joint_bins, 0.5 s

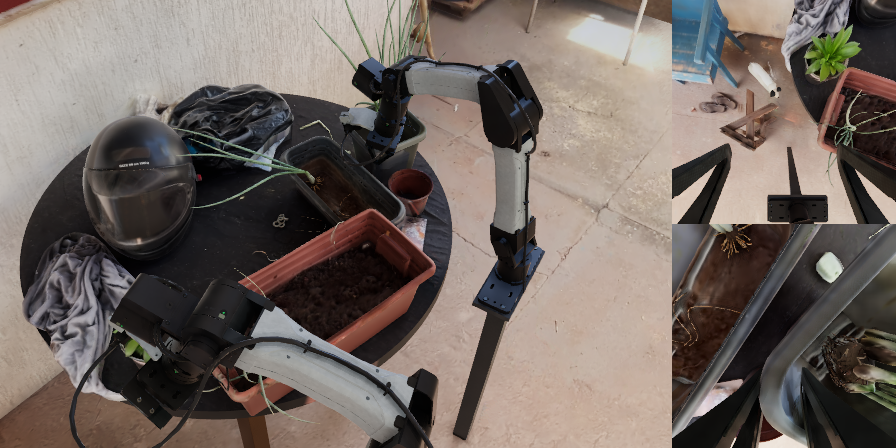R joints -12 103 83 -59 0 -27, 371 -390 115, 20 -5 -98, 25 -96 10, 34. L joints 12 78 99 -84 6 11, 279 355 310, 47 1 -88, 0 -100 -1, 98. Camera -146 610 1090, 36 -57 -73, -85 -53 0

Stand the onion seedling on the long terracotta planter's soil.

128 129 129 127 127 129 89 128 128 128 128 128 128 255
